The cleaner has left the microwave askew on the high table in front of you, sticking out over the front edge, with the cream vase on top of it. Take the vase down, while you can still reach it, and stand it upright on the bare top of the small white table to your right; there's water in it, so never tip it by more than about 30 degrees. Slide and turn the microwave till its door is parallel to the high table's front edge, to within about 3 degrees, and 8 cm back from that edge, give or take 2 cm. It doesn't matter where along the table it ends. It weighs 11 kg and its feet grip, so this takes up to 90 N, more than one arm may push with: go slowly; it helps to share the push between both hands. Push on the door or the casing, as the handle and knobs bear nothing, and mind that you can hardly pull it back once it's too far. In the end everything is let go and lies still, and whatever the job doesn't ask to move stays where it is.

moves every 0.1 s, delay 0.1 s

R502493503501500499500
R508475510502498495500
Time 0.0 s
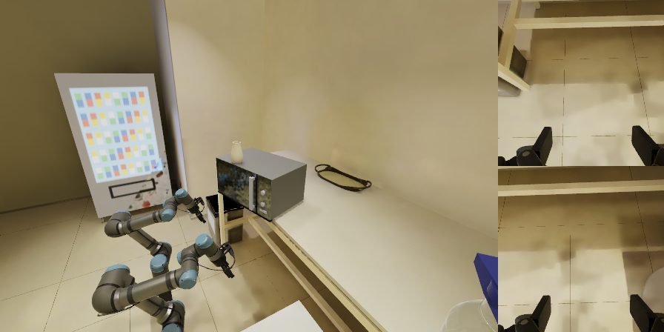C521 R475757491542588521543501410088 L413755614543588521544500410087

R516446522505496489500
R521417535508494484500
R521393545511493480500
R516375553513491477500
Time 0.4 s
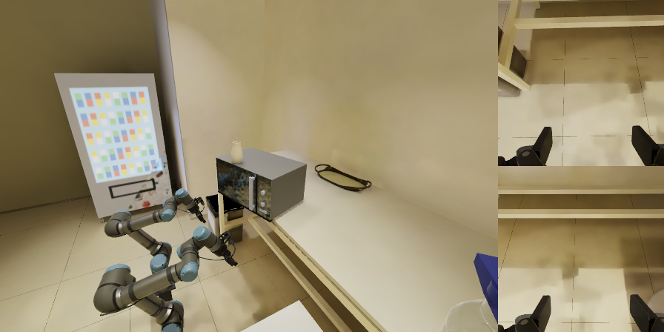C521 R480736500553580529548501412088 L413755614543588521544500410087

R508362557515490475500
R496355559517488474500
R485354556519488475500
R473358551519487476500
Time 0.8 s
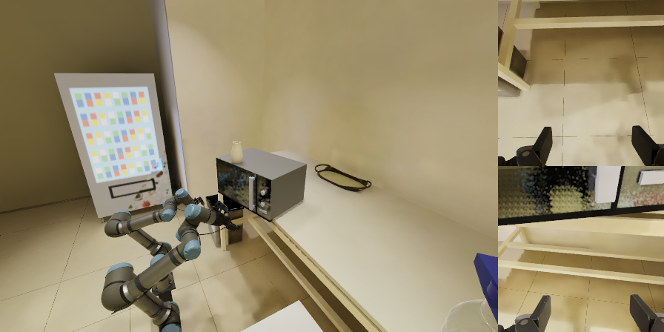C521 R482686520569553550559500419088 L413755614543588521544500410087

R465369543519487479500
R460385535517488481500
R462406525515490485500
R467429517511492488500
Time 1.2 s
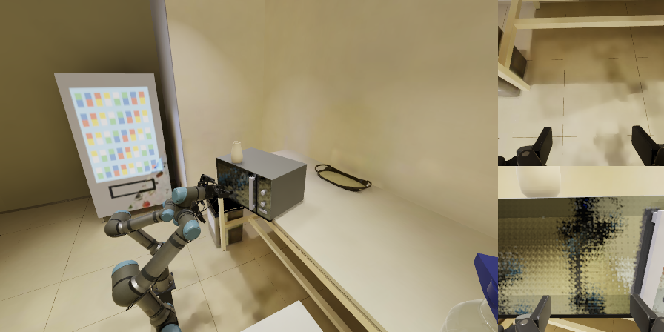C521 R470641535569521569571501429088 L413755614543588521544500410087

R479456509507495493500
R490481505503497497500
R497495501
hold
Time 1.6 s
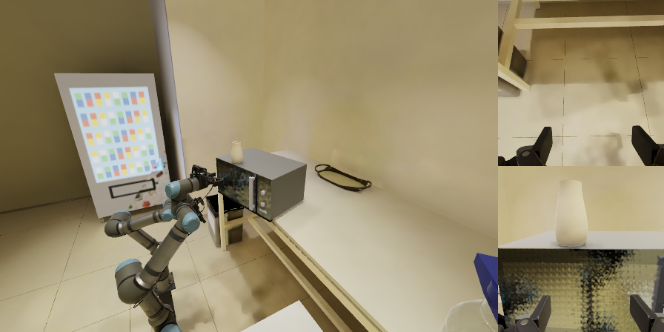C521 R463625538566509575575500434088 L413755614543588521544500410087

hold
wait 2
R504493505502500498500
R513475519506498494500
R524455538512497489500
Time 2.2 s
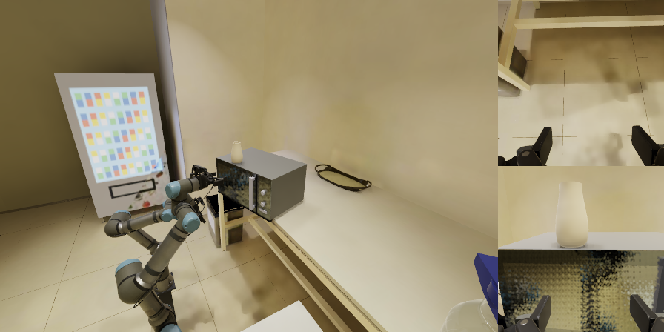C521 R464624539566507575575500434088 L413755614543588521544500410087

R529444551517495486500
R527448554518494486500
R521460547516494488500
R513476533511496492500
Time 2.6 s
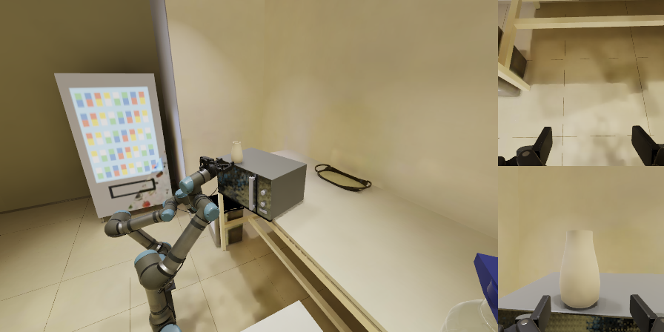C521 R473606556560481578579500439088 L413755614543588521544500410087

R505490516506498496500
R502498505
hold
hold
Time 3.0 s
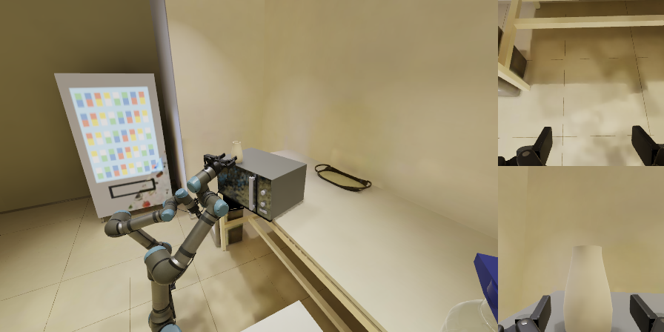C521 R476602562557473577580500441088 L413755614543588521544500410087

hold
R503499505
R507499509
R510499513
R510500513
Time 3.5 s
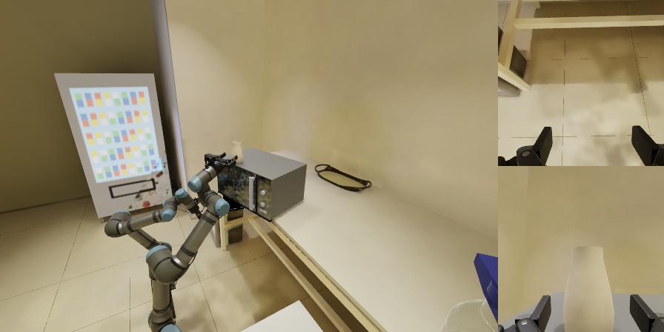C521 R477601564557472577581500441088 L413755614543588521544500410087

R509500512
R508500511
R507501509
R506501509
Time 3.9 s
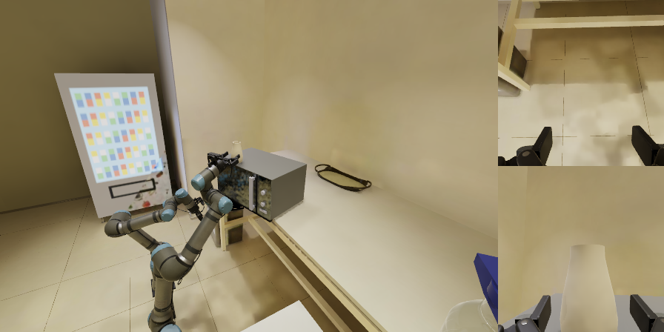C521 R480601568557472577581500441088 L413755614543588521544500410087

R506501508
R506500508
R506500507
R505501506
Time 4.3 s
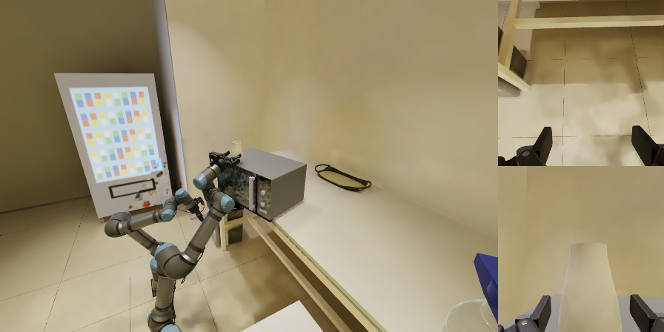C521 R482601571557472577581500441088 L413755614543588521544500410087

R504501506
R504501505
R504500505
R504501504
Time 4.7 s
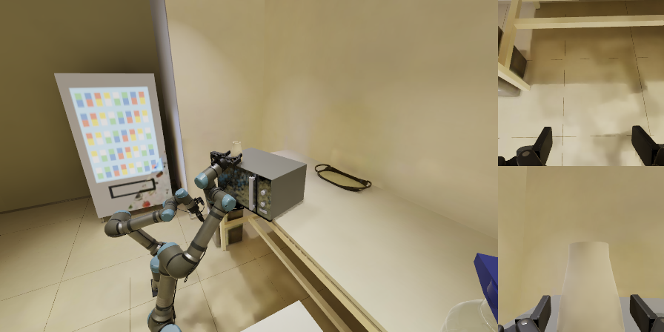C521 R483601572557472577581500441088 L413755614543588521544500410087

R503501504499500501500
R503501504
R502500504
R503501504
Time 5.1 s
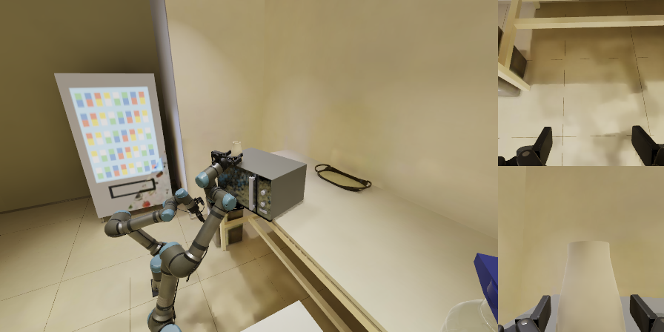C521 R484601574557473578581501441088 L413755614543588521544500410087

R502501503
R503501503
R502501503
R502501503
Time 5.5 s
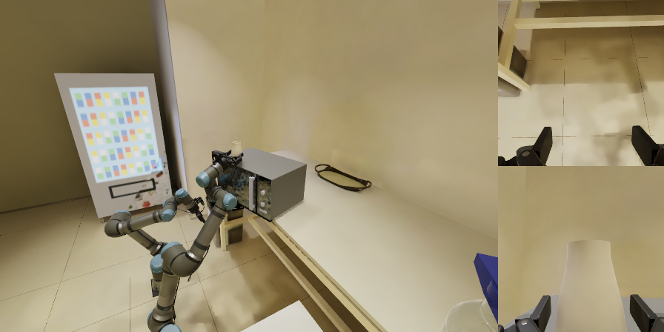C521 R485600574557473578581501441088 L413755614543588521544500410087

R502501503
R503500503
R503501503
R503501503
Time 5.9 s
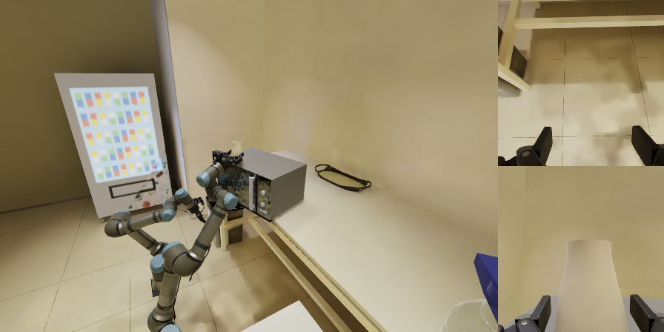C521 R485600575557473578581501441088 L413755614543588521544500410087

R502501503
R501500502
hold
hold
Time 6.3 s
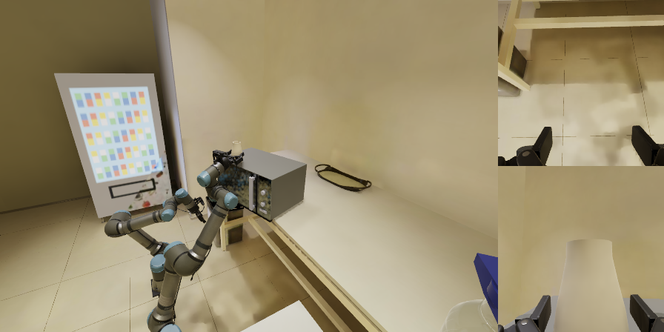C521 R486600576557473578581501441088 L413755614543588521544500410087

hold
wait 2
R501501501500500500460
R501501500500500500460
R500500500500500500460
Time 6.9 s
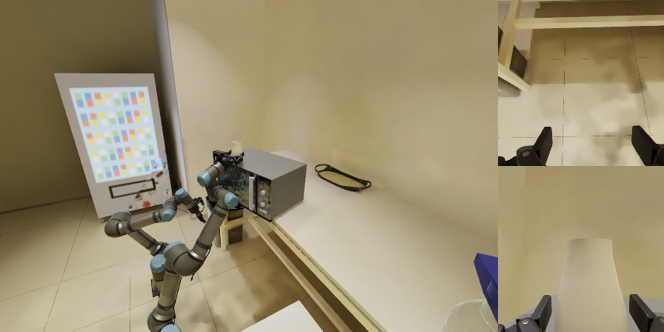C521 R486601576557473578581500441079 L413755614543588521544500410087

R500500500500500500460
R500500500500500500460
R500500500500500500460
R500500500500500500460
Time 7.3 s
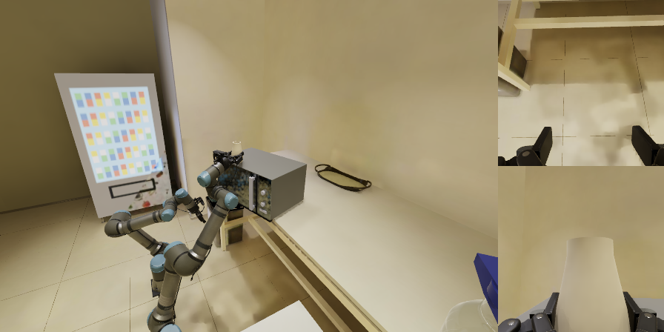C521 R486601576557473578581500441070 L413755614543588521544500410087

R499500499
R500500500
hold
hold
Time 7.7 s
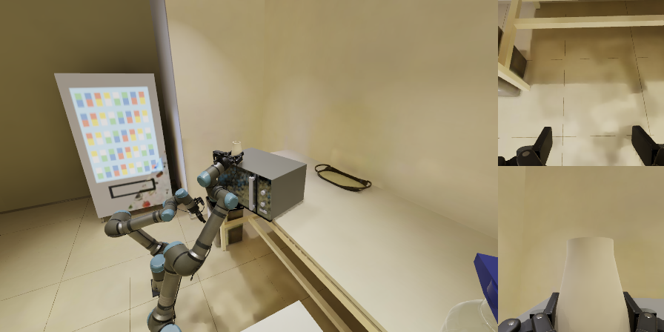C521 R486601576557473578581500441070 L413755614543588521544500410087

R497495497501500499490
R495491493503500498490
R493487491504500497490
R493486490505500496490
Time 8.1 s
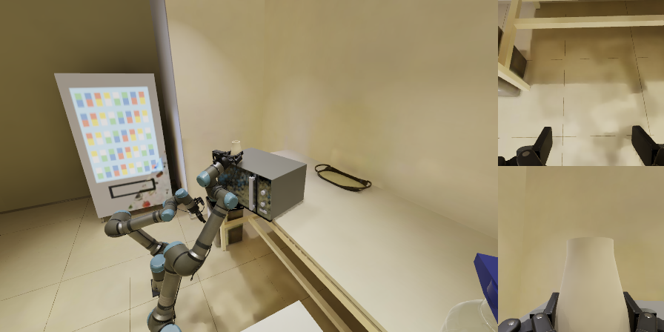C521 R485599575557471577581500441070 L413755614543588521544500410087

R491484489505500496490
R494488491504500497490
R496492494
R497495496
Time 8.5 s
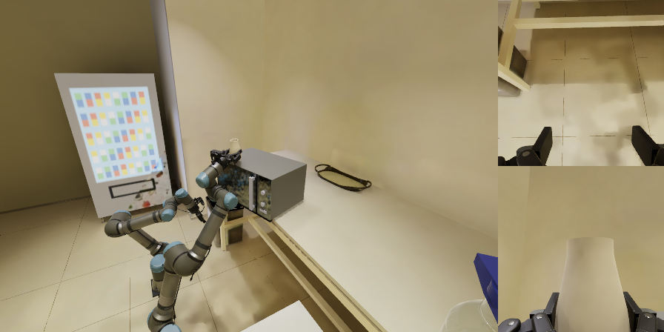C521 R483595573556466576581500441070 L413755614543588521544500410087

R498497497
hold
R499499498
R498498498
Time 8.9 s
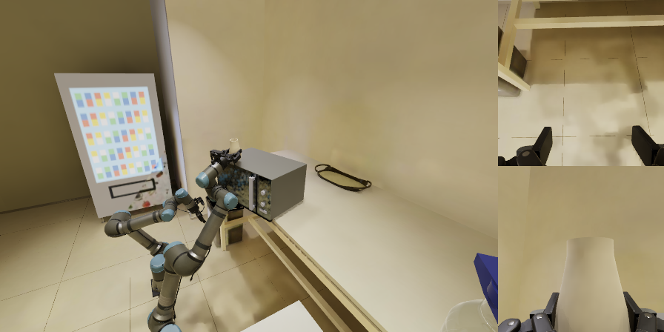C521 R483595572556465576581500441070 L413755614543588521544500410087

R499499499
R499499499
hold
hold
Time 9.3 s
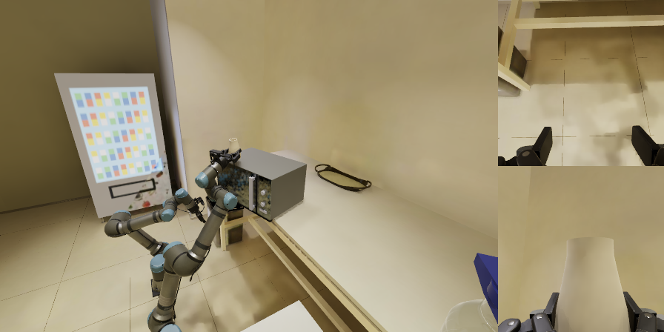C521 R483594572555465575581500441070 L413755614543588521544500410087

hold
hold
R502498494500502500490
R508495478500508500490
R516492455500516499490
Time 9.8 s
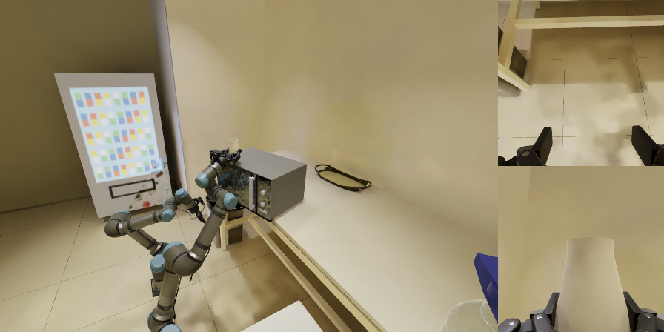C521 R483594570557465575580500440070 L413755614543588521544500410087

R521491431501524498490
R520492411501530498490
R515498396501534499490
R507504387500535500490
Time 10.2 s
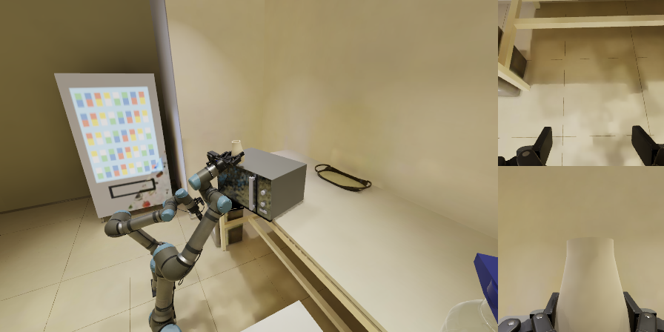C521 R490591545576463554558500419070 L413755614543588521544500410087

R498511385500535501490
R490515390500533501490
R486519405500528502490
R486518426499522502490
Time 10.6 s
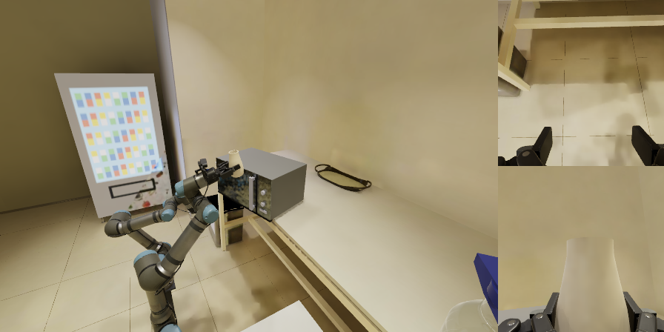C521 R489595505592464517519500402070 L413755614543588521544500410087

R489513453499514501490
R495507479499507500490
R499503495
hold
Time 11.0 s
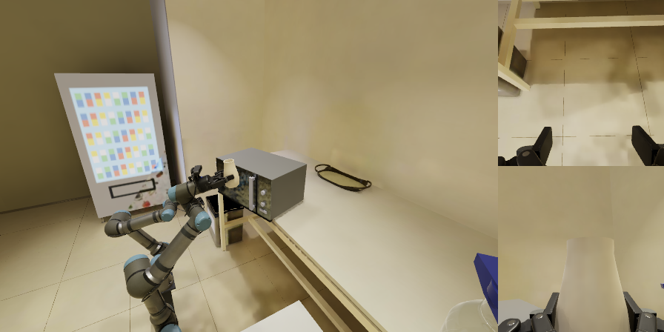C521 R485599488593465502502500400070 L413755614543588521544500410087

R501501501
hold
R504503501
R513510500500502501490
R526521499500505501490
R540534495501508501490
R552548491500510501490
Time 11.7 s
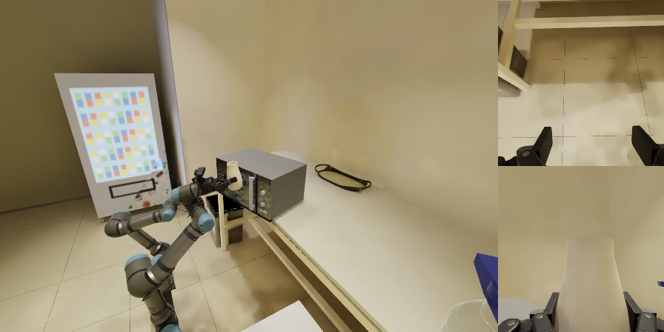C521 R491604488594465499499500400070 L413755614543588521544500410087

R560560484500512502490
R564571477500515502490
R565583468501517502490
R562593458501518502490
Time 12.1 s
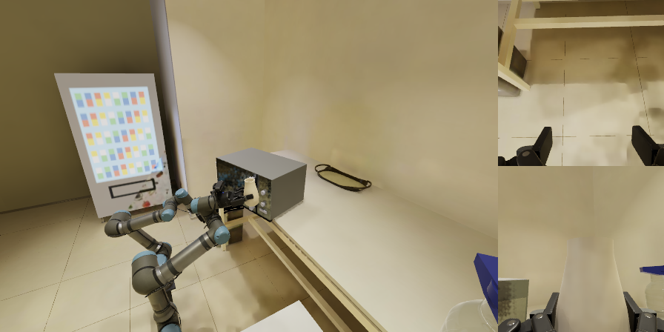C521 R512626482593467484483500401070 L413755614543588521544500410087

R555602448501518502490
R547608439501519502490
R535613432501520502490
R521615426501521503490
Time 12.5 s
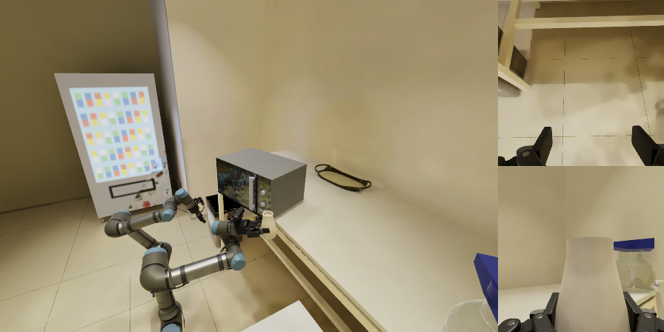C521 R531663462587469462461501408070 L413755614543588521544500410087

R505614423501520503490
R491610423501520503490
R478604426501519502490
R467597431501519502490
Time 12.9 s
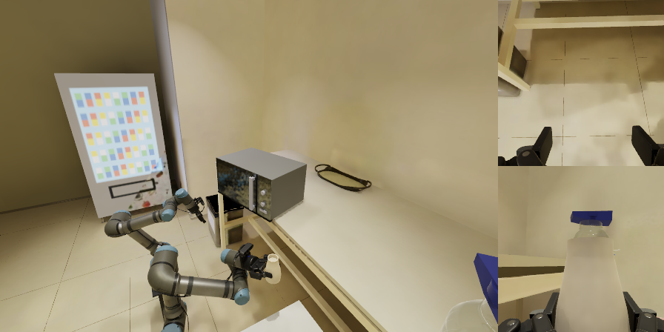C521 R532703435576472441439501421070 L413755614543588521544500410087

R458587437501517502490
R453576444501516502490
R451564453501514502490
R454553463501512501490
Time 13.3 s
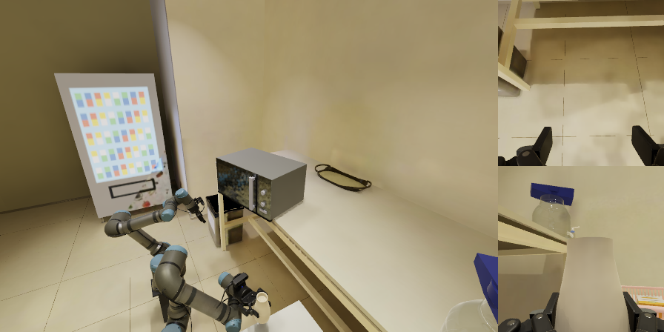C521 R516734413562475426423501436070 L413755614543588521544500410087

R460541472501510501490
R469530480500507501490
R481518487500505501490
R492508494
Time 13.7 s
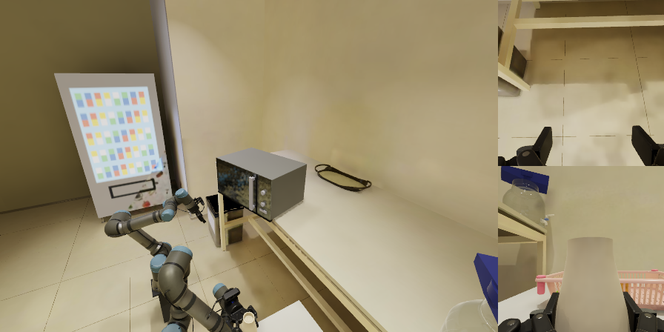C521 R502748403553476419416500445070 L413755614543588521544500410087

R499502499
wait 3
R500502500
R500503500
R500504500
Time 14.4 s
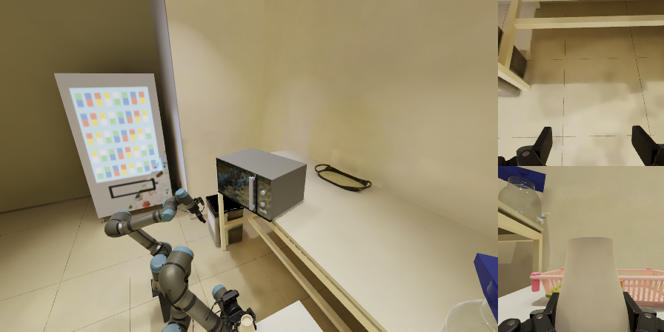C521 R501749402552476418415500447070 L413755614543588521544500410087

R500503500
R500504500
R500504500
R501504500
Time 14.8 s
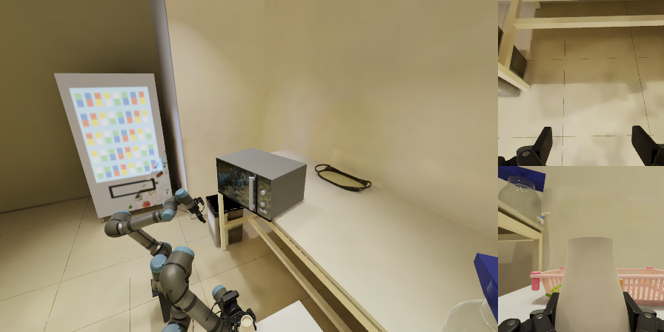C521 R501750402552476418415500447070 L413755614543588521544500410087

R500503500
R500503500
R500503500
R501504500
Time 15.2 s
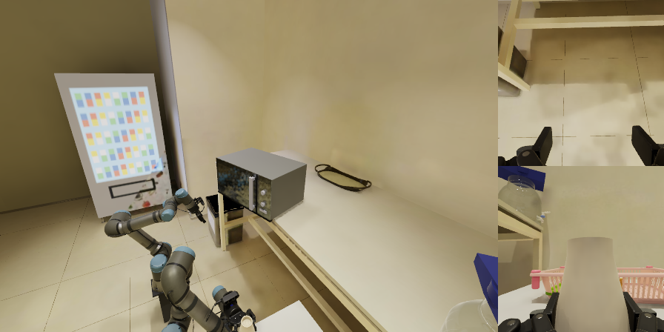C521 R501751402552476418415500447070 L413755614543588521544500410087

R500504500
R500503500
hold
hold
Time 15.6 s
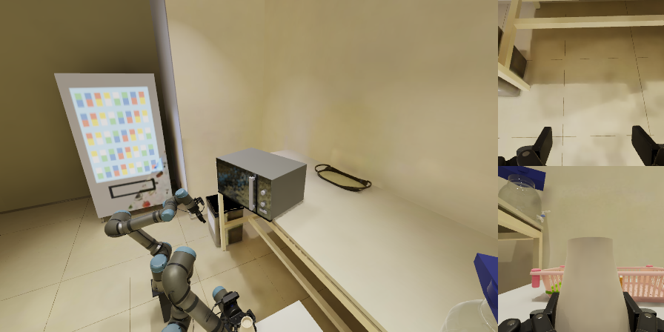C521 R501752402552476418415500447070 L413755614543588521544500410087

hold
R500500500500500500518
R500500500500500500518
R500500500500500500518
R500500500500500500513
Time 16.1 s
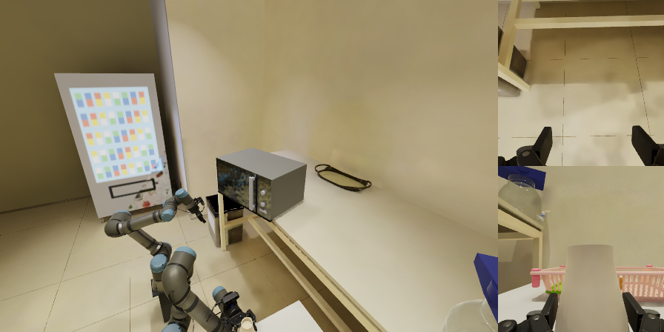C521 R501752402552476418415500447081 L413755614543588521544500410087

hold
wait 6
R497499505
R494497510
R491496513
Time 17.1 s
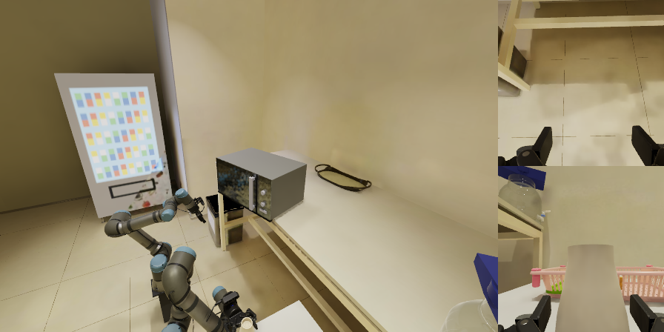C521 R501752403552476418416500447088 L413755614543588521544500410087

R491495513
R491495513
R491494514
R491494514
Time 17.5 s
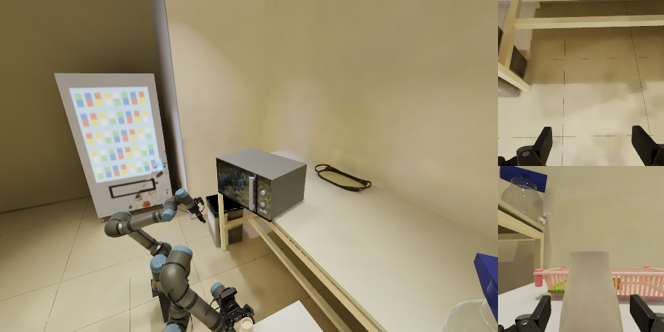C521 R498751408552476418416500447088 L413755614543588521544500410087

R491494513
R494496508
R495492505
R497488504
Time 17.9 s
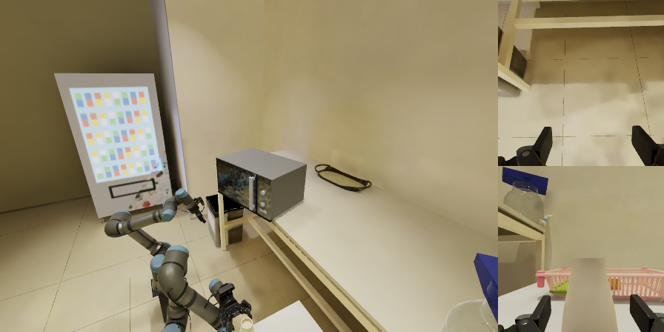C521 R495749412552476418416500446088 L413755614543588521544500410087

R496484506
R496484506
R496484506
R496484506
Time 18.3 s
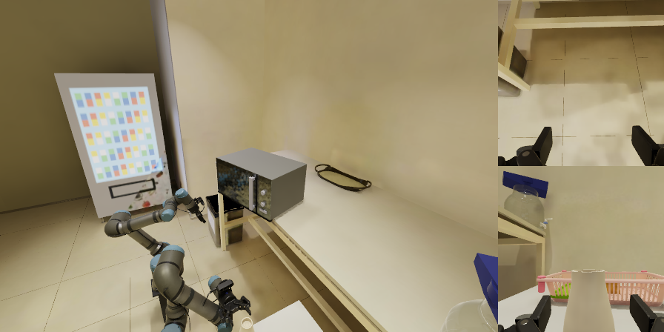C521 R494744414552476418416500446088 L413755614543588521544500410087

R496484506
R496485506
R497490504
R498495502
